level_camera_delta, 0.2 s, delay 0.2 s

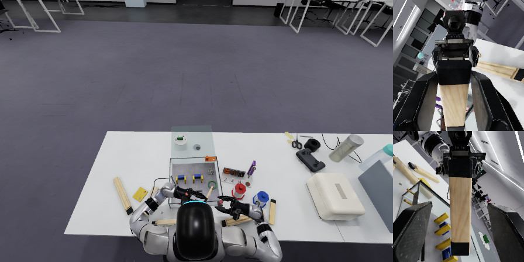R 117 839 274, -97 -11 19, 20 -79 58, 48. L 48 823 277, 96 5 -28, -20 80 -56, 28. Camera 1027, 1 76 65, 100 -2 0

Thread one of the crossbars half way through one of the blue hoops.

R501500500499500499532 L501503503507494513472
